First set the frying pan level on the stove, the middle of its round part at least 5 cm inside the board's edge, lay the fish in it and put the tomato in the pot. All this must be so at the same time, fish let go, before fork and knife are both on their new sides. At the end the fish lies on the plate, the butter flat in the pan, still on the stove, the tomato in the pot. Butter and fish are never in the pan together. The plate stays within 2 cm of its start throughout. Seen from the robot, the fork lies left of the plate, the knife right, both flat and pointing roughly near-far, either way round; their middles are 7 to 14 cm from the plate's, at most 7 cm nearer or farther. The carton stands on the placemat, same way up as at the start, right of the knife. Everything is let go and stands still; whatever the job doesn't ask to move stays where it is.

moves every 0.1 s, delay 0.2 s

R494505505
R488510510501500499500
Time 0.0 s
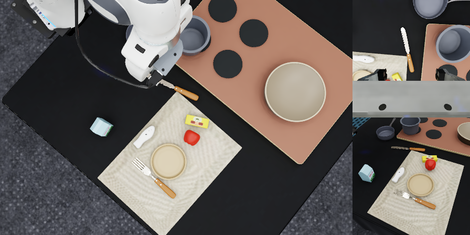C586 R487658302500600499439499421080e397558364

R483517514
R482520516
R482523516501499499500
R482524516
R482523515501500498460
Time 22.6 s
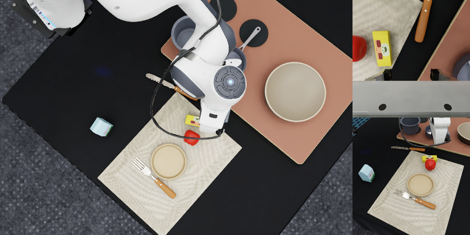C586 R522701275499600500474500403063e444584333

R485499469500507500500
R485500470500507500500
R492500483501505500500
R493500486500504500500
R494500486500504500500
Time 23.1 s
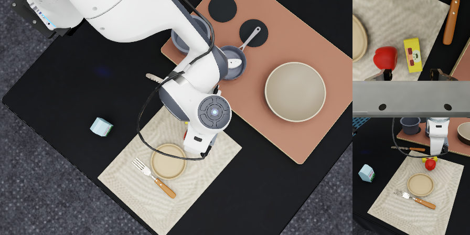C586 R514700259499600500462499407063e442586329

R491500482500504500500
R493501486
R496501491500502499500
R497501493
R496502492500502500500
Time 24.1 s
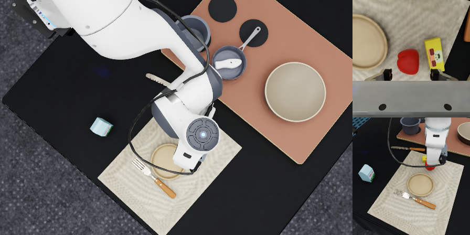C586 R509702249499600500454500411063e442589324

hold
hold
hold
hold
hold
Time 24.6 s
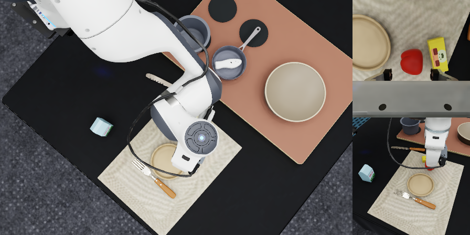C586 R508702248499600500453500412063e442590323

R499508500
R499516500
R500527500
R501530499
R502523499
R501515499
R501505499500500499460
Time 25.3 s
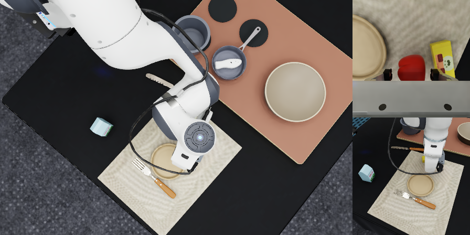C586 R508711248499600500453499412063e444594322

R500502500500500499460
R501501500500500499460
R500501500500500500460
R500501500500500500460
R500500500500500500460
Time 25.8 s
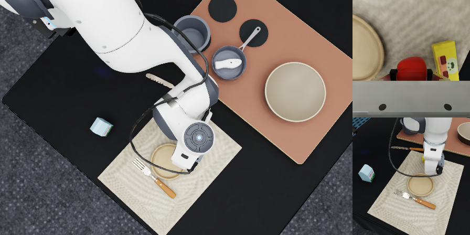C586 R508715248499600500453499412044e445596321

R500493499
R500486500
R500474503
R499467508
R498471513
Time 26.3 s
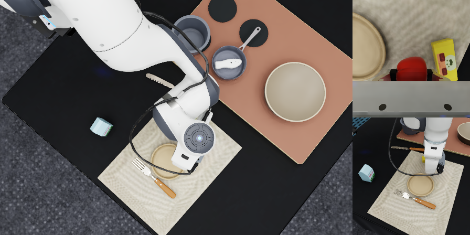C586 R508711247500600500453500412044e444594322

R498478517
R498492511
R498498503
R498501498
hold
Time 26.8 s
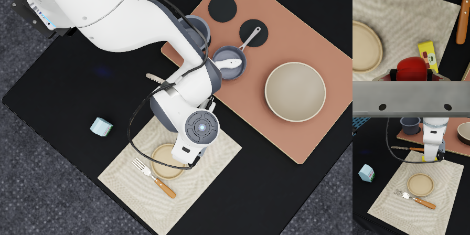C586 R508700253500600500453500412044e441586327

hold
hold
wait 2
R500495509
R500490518
R499488529
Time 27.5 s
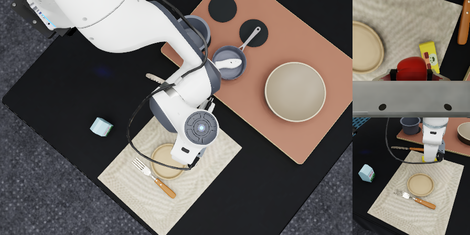C586 R508700253499600500453500412044e441586327

R498490533
R497494534
R498494534
R498494533
R498494533
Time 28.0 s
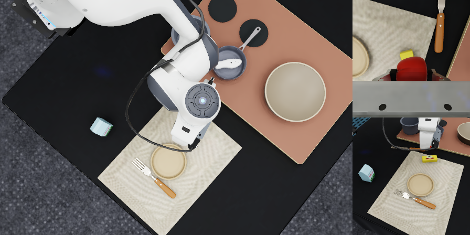C586 R508696268499600500453500412044e437579334

R498495533
R498494534
R498494534
R498494534
R498494533
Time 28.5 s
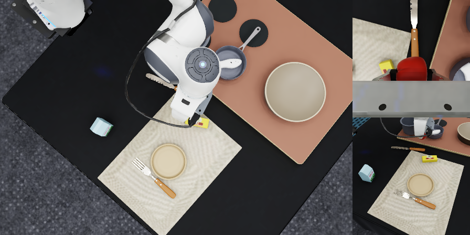C586 R508693285499600500453500412044e433572342

R498494533
R498494533
R498495534
R498495534
R498494533
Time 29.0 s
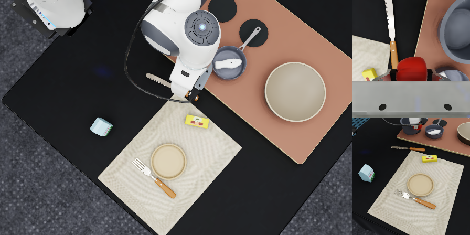C586 R508690302499600500453500412044e428567349

R499495533
R499496533
R498499534
R498499534
R498505532
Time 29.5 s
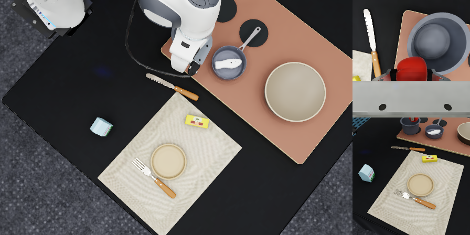C586 R508687319499600500453499412044e424564355

R499510531
R499522519
R500529509
R500522500
R501517500
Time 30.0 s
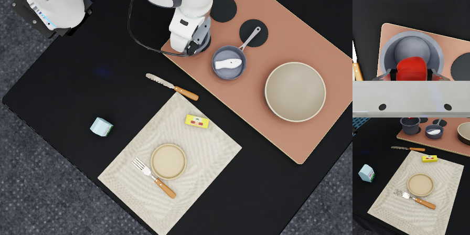C586 R507693333499600500453499412044e424564358

R501513500
R500518500
R501518500
R502511500
R501507500
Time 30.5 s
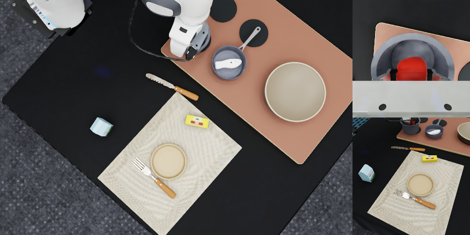C586 R507703333499600500453499412044e431568356

R500508500
R500508500
R501508500
R501508500
R501506500
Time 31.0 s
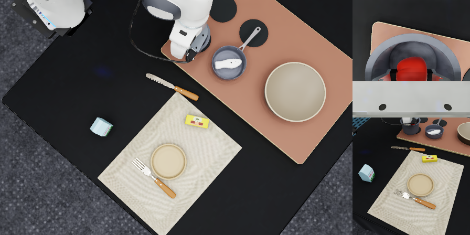C586 R507707333499600499453499412044e435570355

R501503501500500500514
R501500500501500500510
R501500500501500500508
hold
hold
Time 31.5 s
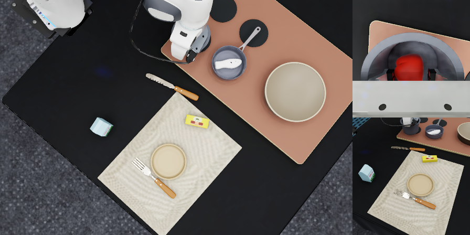C586 R508708333499600500453499412054e436571355

hold
hold
hold
hold
hold
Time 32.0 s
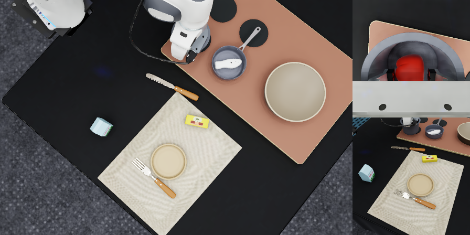C586 R508708333499600500453500412053e436570355

R500490500
R500480500
R501466500500499500500
R501461499500498500500
R509470493499494500495
R518480488499491500495
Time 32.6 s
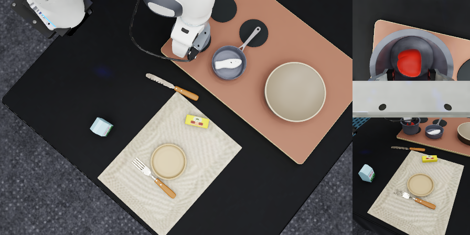C586 R509699333500600500454500411053e431568356

R527494484500489500500
R530501483500487501500
R530505483500487501500
R530506483500488500500
R529505484500488500500
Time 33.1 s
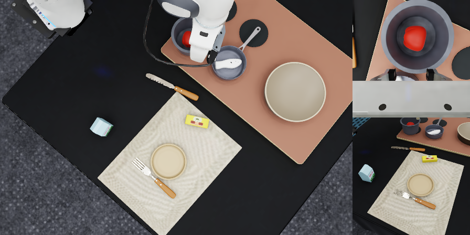C586 R519693326500600500471500404049e432569354

R528505484500487500500
R529506484500487501500
R528507483499488500500
R517505489499493500500
R513508493500495500500
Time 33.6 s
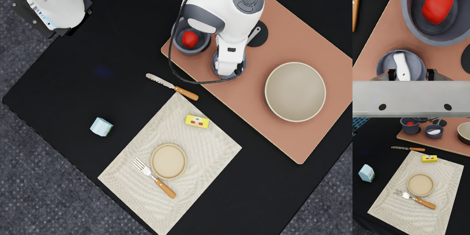C586 R534696318500600500495500400049e442577349

R511509494500494501500
R514511492500495500500
R510509493499496500500
R505506497
R503506498
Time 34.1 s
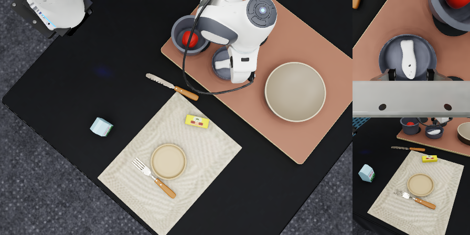C586 R541701314500600501505501400049e449583345

R502509499500499500500
R503508498
R503506498
R503506498499499500500
R502506499
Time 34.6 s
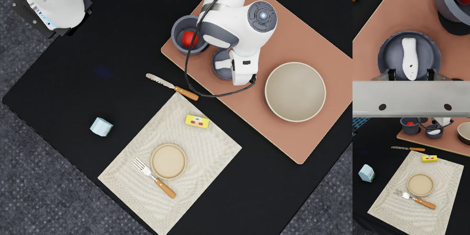C586 R543704313500600501507501400049e451586344

R501504499
hold
hold
hold
R500506499
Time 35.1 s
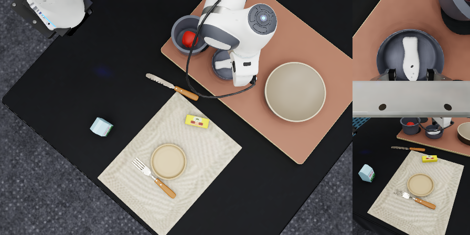C586 R543706313500600500508500400049e452588343

R500513500
R500522500
R501526500
R501520499
R501513499
R501504499499500500460
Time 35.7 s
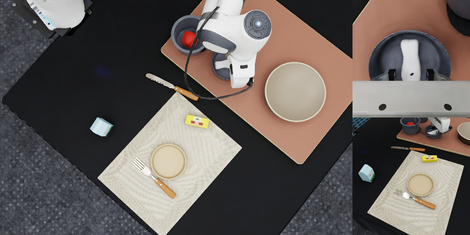C586 R543715313500600500508500400049e455591342

R501501499500500500460
R501501500500500500465
R500501500500500500467
R500501500500500500467
R500501500500500500467
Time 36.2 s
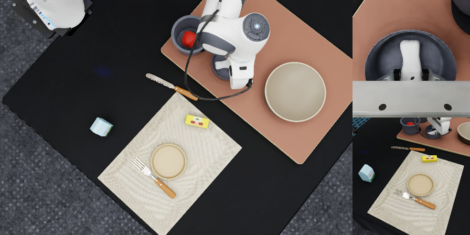C586 R543717313500600500508500400033e456593342

R500490500
R500480500
R498469497
R495466495
R495482496
R497495499
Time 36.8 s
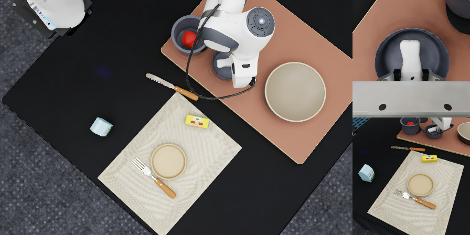C586 R543708312500600499508499400033e453589343

R499504502
hold
hold
hold
hold
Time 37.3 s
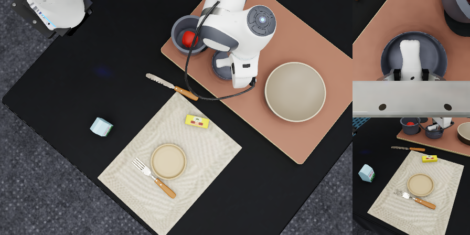C586 R542706311500600500508500400033e451587343

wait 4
R495495493
R490490485
R484491474
R482496471
R482502471
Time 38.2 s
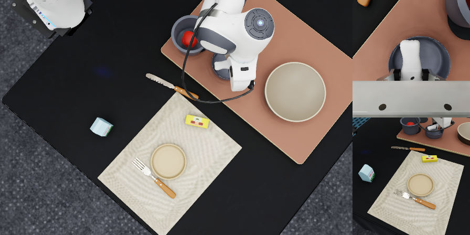C586 R540703307500600500508500400033e449585342

R483502471
R483501471
R482502471
R483503471
R483503471
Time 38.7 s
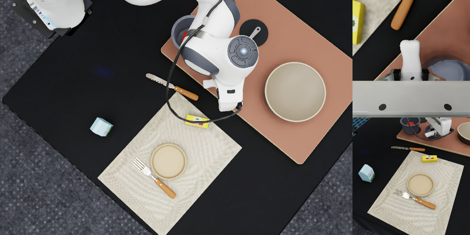C586 R530703291499600500508500400033e445584337

R483503471
R483504471
R484505471
R484504470
R485504469
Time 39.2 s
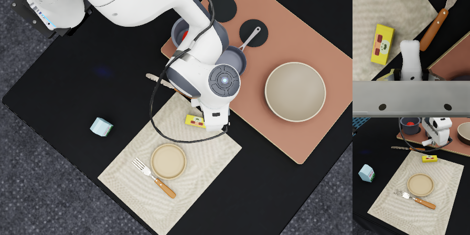C586 R520704276499600500508500400033e442584331

R484504470
R484504470
R484504470
R484503469500501500490
R484504470
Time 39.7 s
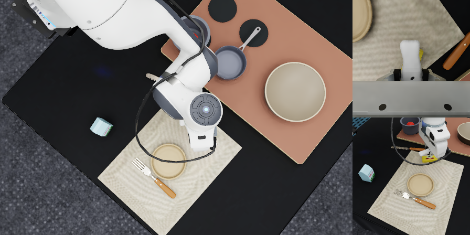C586 R510706261500600500508500400033e440586325

R485504471
R485504470
R484504469
R484505469
R484506470
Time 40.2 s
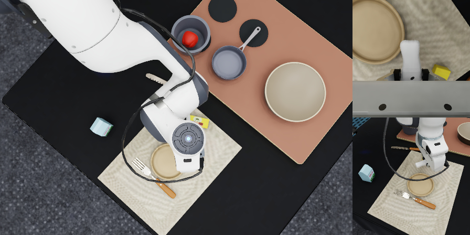C586 R501707245500600500507500400033e437590319

R486507472
R492505483
R494507486
R495508488
R493510484
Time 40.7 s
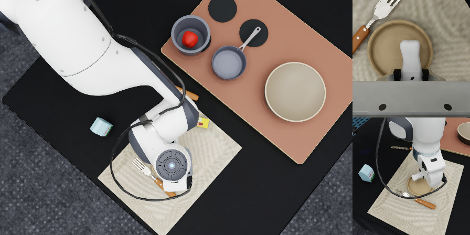C586 R493710233500600500507500400033e435594312

R493508487
R499508494
R501508498
R501510498
R501509497
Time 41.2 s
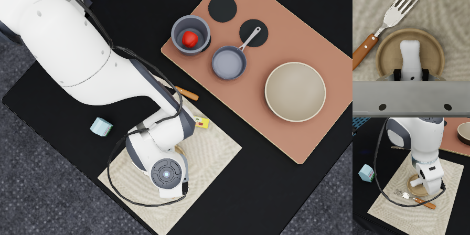C586 R490714228500600500507500400033e435598310

R500508497
R501508498
R501506498
R501503498500500500514
R501501499500500500512
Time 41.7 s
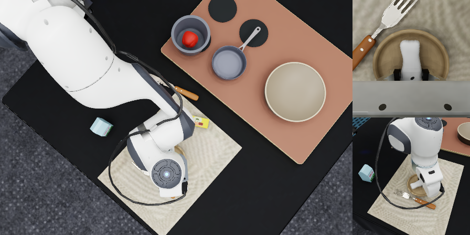C586 R490718228500600500507500400033e435600308

R501501499500500500510
hold
hold
hold
hold
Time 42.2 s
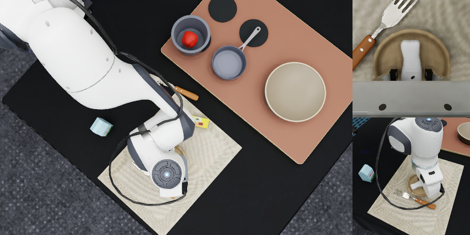C586 R490718227500600500507500400044e435601308

R501490501
R501479502
R508476513500503500507
R513480524500506500507
R518492532500507500500
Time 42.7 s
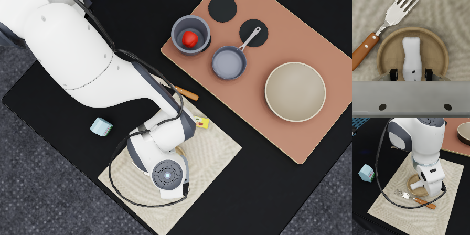C586 R491713228500600500506500400046e435599310

R518495531499507500500
R516496529500507501500
R517496530500507501500
R517497530500507500500
R516496528499507500500
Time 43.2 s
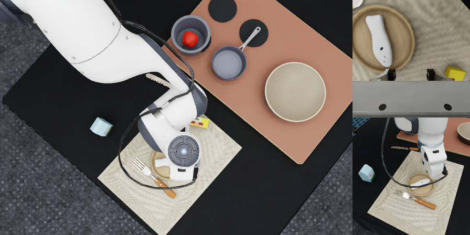C586 R501709242500600500494500400051e438592317

R508498517499504500500
R507498514499503500500
R507499513500504500500
R509499517500504500500
R508498515
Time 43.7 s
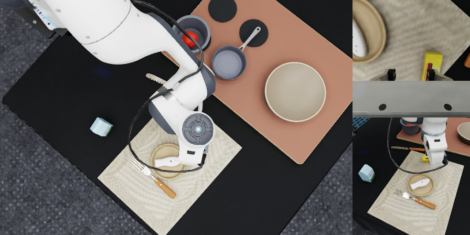C586 R508708253500600500485500401051e441589322

R504500509500502500500
R502501506499503500500
R503502507
R504502507499501501500
R502501506500502501500
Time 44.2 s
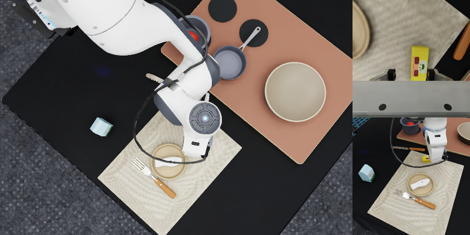C586 R512708259500600500481500402051e442589325

R502501505
R503502505
R502501503
hold
hold
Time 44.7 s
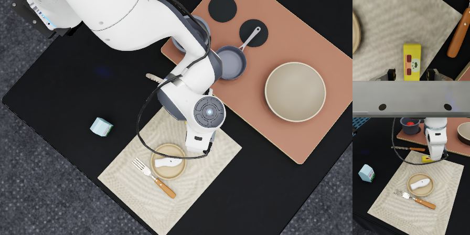C586 R513709262499600500479500402051e443589326

hold
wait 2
R499507500
R499514500
R500523500
R500525500
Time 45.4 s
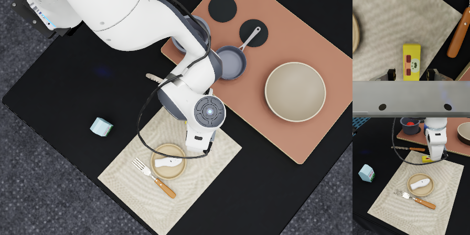C586 R513710262499600500479500402051e444589326

R501515499
R501509499
R502506500
R501506501500501499460
R501504500500501499460
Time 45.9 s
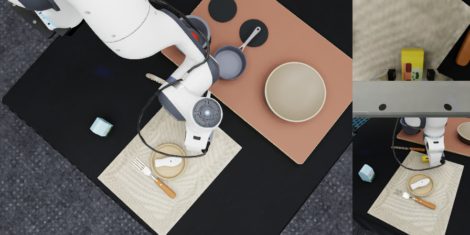C586 R513718262499600500479499402051e446594324

R501499500500500500463
R500499500501500500468
R500499500501500500468
R500499500500500500468
R500493501
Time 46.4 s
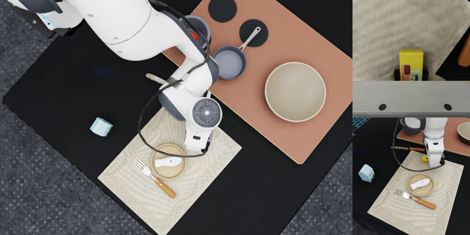C586 R513720262500600500478499402032e447595324

R501486501
R501480504
R501479506
R501489506
R499498502
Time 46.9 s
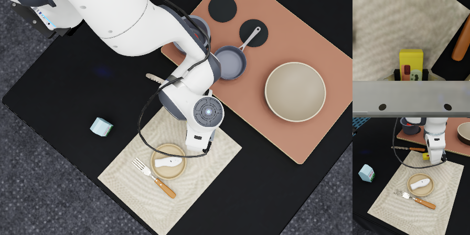C586 R514715262500600500478500402032e445592325

R498503498
R499502498
hold
hold
hold
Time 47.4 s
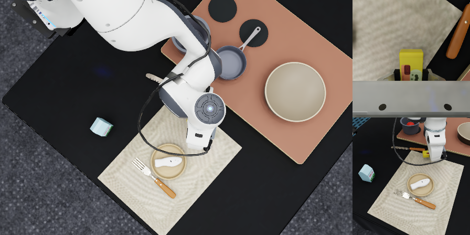C586 R514712263500600500478500402032e445590327

R504495508
R508489516
R513485526
R513487530
R514492530
R514493530
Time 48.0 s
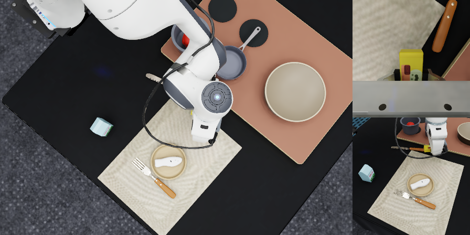C586 R519708271500600499478499402032e445588330

R515492530
R514492530
R514493531
R515494530
R515494530
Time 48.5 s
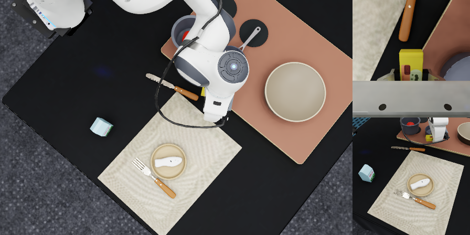C586 R527704286500600499478499402032e446585337

R515494530
R515496530
R515498530
R515504529
R515508527
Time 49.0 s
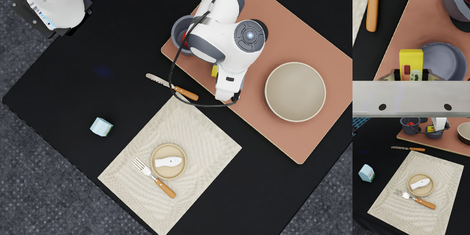C586 R535702302500600499478499402032e448584343

R510507516
R505512507
R501515501
R502519503
R504514504
